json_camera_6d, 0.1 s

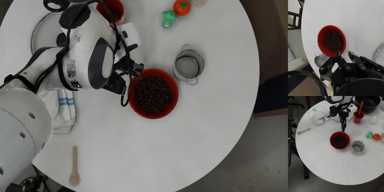R -36 -73 907, 32 28 91, -87 -30 40, 34. Camera 979, 1 -12 -99
{"arm": {"position": [-0.036, -0.073, 0.907], "rotation": [-0.387, 0.910, -0.146, -0.866, -0.304, 0.396], "gripper": 0.034}}

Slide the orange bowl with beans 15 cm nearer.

{"arm": {"position": [-0.046, -0.055, 0.896], "rotation": [-0.395, 0.911, -0.115, -0.848, -0.314, 0.427], "gripper": 0.034}}
